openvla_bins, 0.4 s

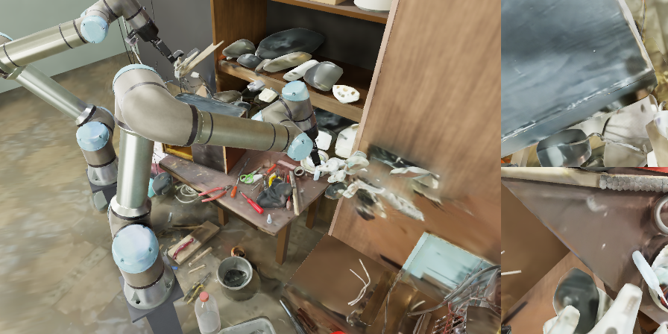R 240 -40 1166, 35 61 71, -9 -73 67, 88. L -335 -451 1295, 41 49 77, -54 -54 64, 88. Camera 947, 1 -76 -65

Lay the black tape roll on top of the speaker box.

114 131 221 134 145 139 255 128 128 128 128 128 128 255
